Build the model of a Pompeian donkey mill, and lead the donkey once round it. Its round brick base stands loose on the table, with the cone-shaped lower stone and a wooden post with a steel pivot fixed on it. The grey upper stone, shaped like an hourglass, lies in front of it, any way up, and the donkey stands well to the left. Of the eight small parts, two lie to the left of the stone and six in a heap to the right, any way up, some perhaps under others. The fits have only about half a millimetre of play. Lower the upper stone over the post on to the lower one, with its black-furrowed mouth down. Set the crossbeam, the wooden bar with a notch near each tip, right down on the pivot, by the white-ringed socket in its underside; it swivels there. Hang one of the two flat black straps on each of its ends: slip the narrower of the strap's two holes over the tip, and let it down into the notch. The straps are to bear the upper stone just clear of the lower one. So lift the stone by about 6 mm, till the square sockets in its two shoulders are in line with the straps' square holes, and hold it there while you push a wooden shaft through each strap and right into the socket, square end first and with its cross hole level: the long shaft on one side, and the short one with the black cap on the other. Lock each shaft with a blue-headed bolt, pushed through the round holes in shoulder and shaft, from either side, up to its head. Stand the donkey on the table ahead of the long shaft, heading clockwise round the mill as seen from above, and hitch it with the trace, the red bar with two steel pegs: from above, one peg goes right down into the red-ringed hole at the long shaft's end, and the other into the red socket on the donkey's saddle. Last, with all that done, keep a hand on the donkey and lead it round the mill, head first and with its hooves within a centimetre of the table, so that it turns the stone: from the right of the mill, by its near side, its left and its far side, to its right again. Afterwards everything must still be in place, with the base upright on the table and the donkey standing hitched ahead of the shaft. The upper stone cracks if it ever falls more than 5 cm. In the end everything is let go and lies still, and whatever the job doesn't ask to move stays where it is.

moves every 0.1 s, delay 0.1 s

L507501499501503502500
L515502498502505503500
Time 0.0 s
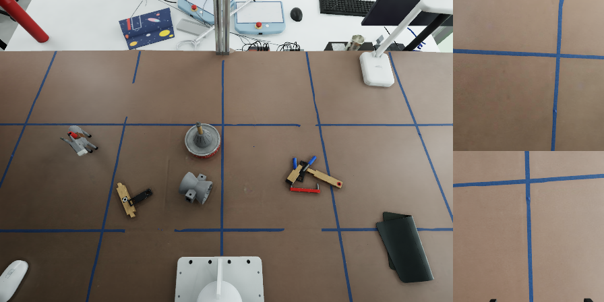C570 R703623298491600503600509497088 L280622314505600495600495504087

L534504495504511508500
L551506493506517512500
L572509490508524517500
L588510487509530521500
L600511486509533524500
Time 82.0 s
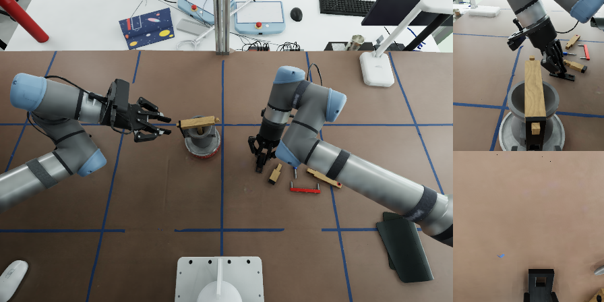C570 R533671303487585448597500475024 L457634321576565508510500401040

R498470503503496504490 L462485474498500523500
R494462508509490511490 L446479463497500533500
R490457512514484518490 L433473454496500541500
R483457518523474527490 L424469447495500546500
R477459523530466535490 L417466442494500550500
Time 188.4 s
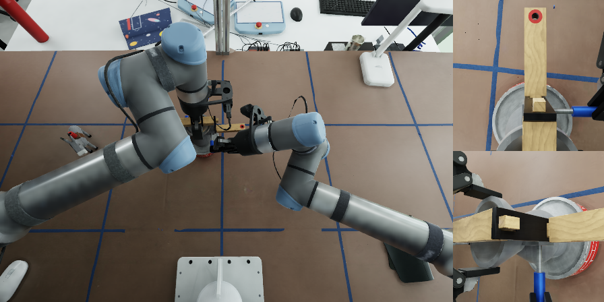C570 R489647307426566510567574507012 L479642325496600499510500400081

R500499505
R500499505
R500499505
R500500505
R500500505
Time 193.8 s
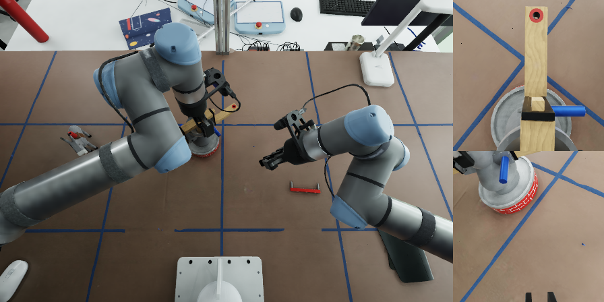C570 R535649296455589505569532565023 L479642325500600499563499423081

R611523452511446469500 L499500501500495500490
R605521455508448471500
R598519458505451473500
R580515465502459478500
R563512472501468483500
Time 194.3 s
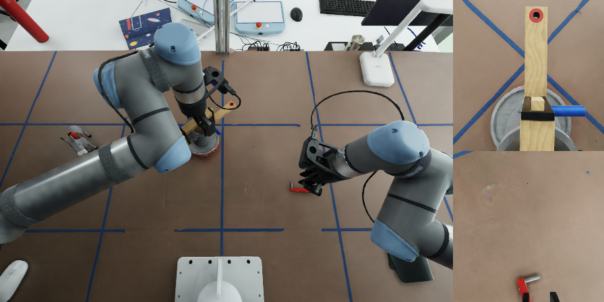C570 R567656283484599499531506595026 L479642325501600499568499427081

R542508480500478489500
R525505487500487493500
R513503492500493496500
R506501495499496498500
R503501496
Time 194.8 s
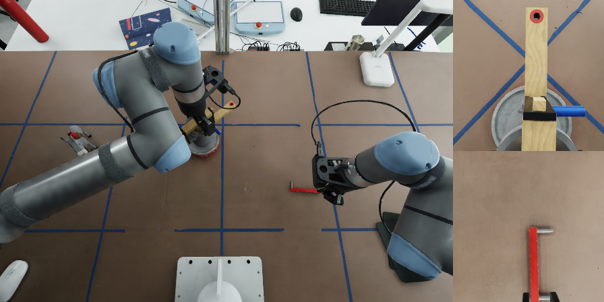C570 R579658278496600498510503600026 L479642325501600499569499427081

R501500497
R500500497
R500500498
hold
hold
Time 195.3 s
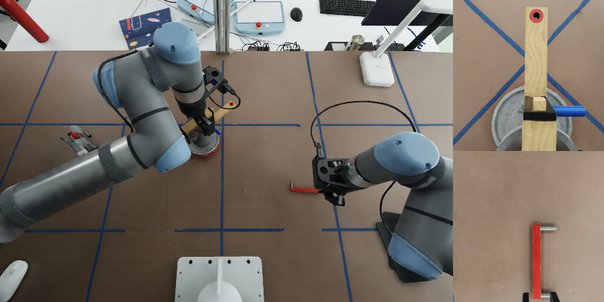C570 R580658278497600497508503600025 L479642325500600499568499427081

hold
hold
hold
L500499500500500500514
L500499500500500500507
L500499500500500500507
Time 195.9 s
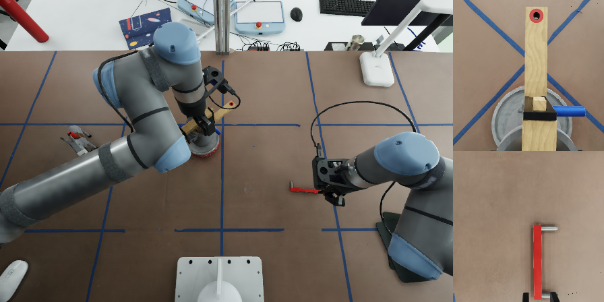C570 R580659277496600497508504600026 L479642325500600499568499427081

L500500500500500500507
L500496500500500500507
L500492500
L500482500
L501472500
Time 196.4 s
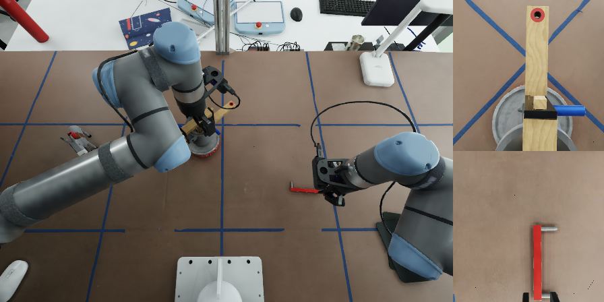C570 R580658277496600497508503600025 L479641325500600499569499427087

L500461500500501499500
L499453500500502499500
L487454500501507500477
L475458500501512500477
L453469500502521501477
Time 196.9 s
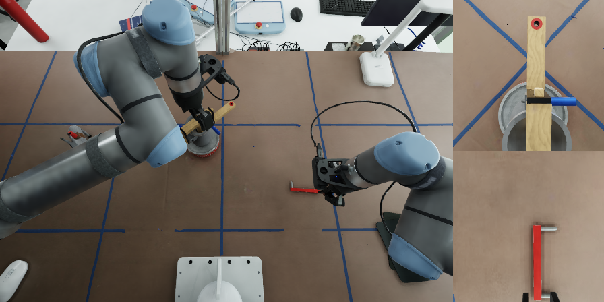C570 R580658277496600497508503600025 L477631325500600499567499426087

L432481500502529502490
L415492500502536502484
L404499500503541503500
L397504500503544503500
L393506500503546503500
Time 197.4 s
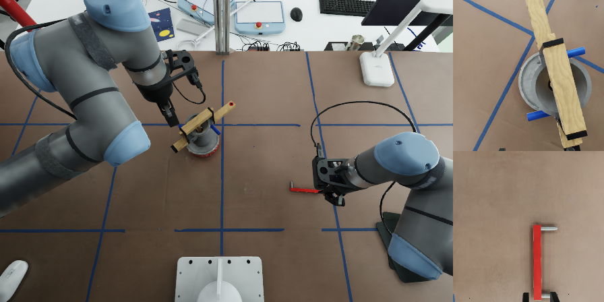C570 R580659277496600497508503600025 L457626325498600502542502409064

L391507500502547504500
L390507500502548504500
L390507500501548505500
L390507500501548505500
L390507500501547505500
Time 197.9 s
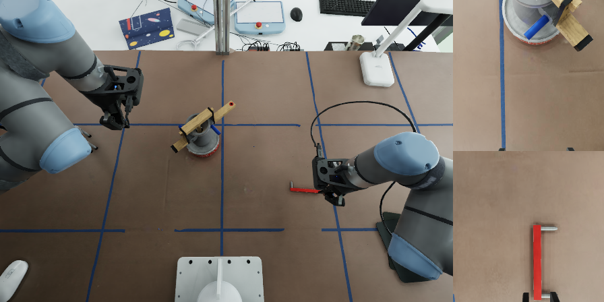C570 R580659277496600497508503600025 L424628325496600505494505400064

L390507500501547505500
L390508500501547506500
L390508499501547506500
L398507499501544506500
L406506499500541506500
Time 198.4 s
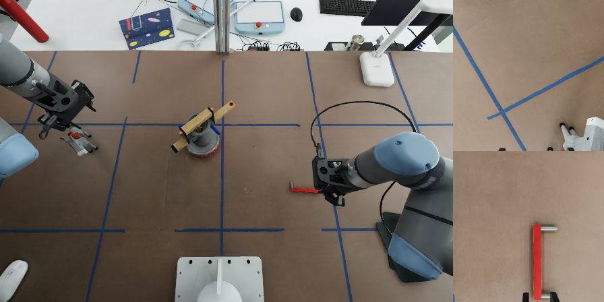C570 R580659277496600497508503600025 L391631325493599509447504415064

L425505499500533505500
L440505500500526504500
L461503500500517502500
L476502500500510501500
L487501500500505501500
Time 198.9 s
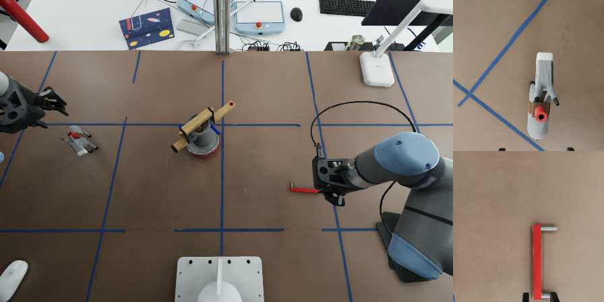C570 R580659277496600497508503600025 L369632325492599511422501437064

L494501500
L497501500
hold
hold
hold
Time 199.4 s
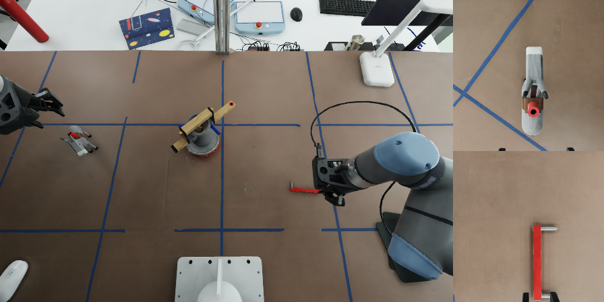C570 R580659277496600497508503600025 L367632325492599512420500440064

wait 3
R491504501501500500500 L501510501
R483508501 L500520502
R467515502502499501500 L500536503
R454522502 L501549503
R455526502 L501556503
R460529502502499501500 L502560502
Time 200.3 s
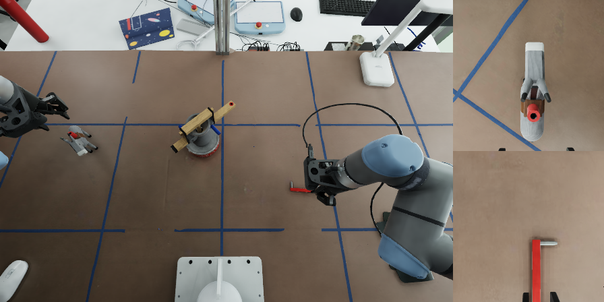C570 R573661278496600498508502600025 L366639326491599512421500439064

R472530501 L502555501
R483530500 L502550500
R491525500 L502537499
R495519499 L502526499
R498512499 L502516499
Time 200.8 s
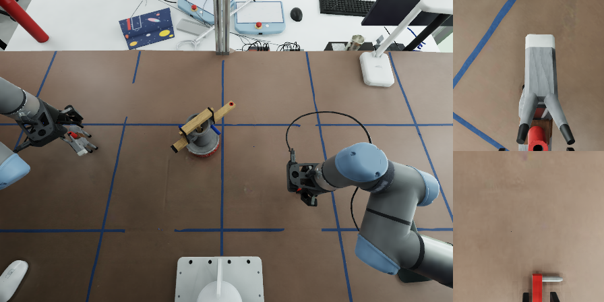C570 R565670279495600500507501600025 L366655327491599512421500439064

R499507499 L502509499
R499504499 L502505500
R499502499 L502503500
R499501499500500500475 L502501500500500499460
R500501499500500500475 L501500500500500499460
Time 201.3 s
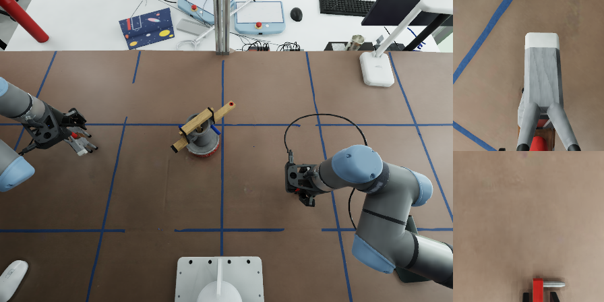C570 R565672279495600500507501600025 L366658326492599512420500439064

R500501499500500500475 L501499500500500500460
L500499499
R500500500500500500489 L500499499500500500460
R500500500500500500490 L500499499500500500460
R501500500499500500490 L500499500500500500464
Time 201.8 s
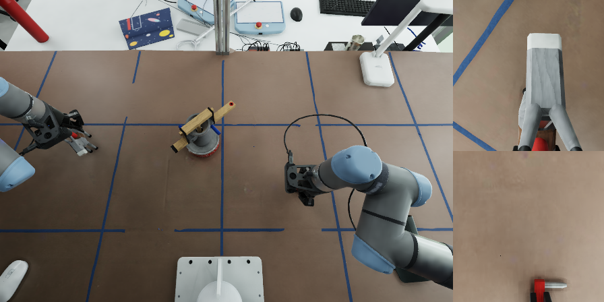C570 R565672279495600500507500600011 L366658326492599512420501439036

L500499500500500500464
L499500500500500500464
hold
hold
hold
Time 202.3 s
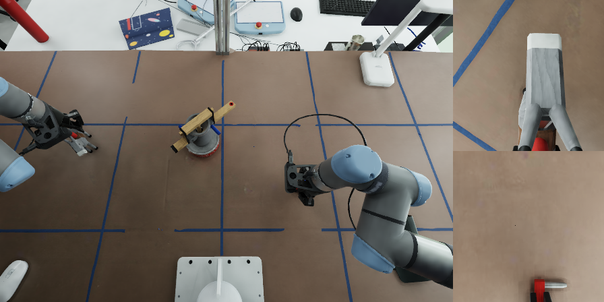C570 R565672279495600499507501600011 L367658326492599512420501439036

hold
R501494500 L500494500
R501489500 L500489500
R501478500 L507477498499501500490
R500468501 L515468496498501499490
R501466501 L533460490497503498490
R501467501 L550455486495504497490
R501475501 L571456480494506496490
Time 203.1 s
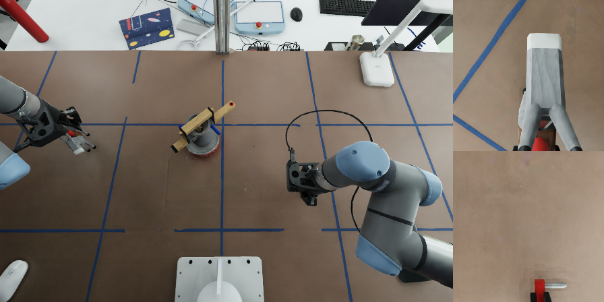C570 R565666278495600499507501600011 L370651325493599510420500440036

R501483501 L586457476493507495490
R501490501 L597461472494507495490
R501494501 L603463470494507496490
R501497501 L606464469497507497490
L607464469499506499490
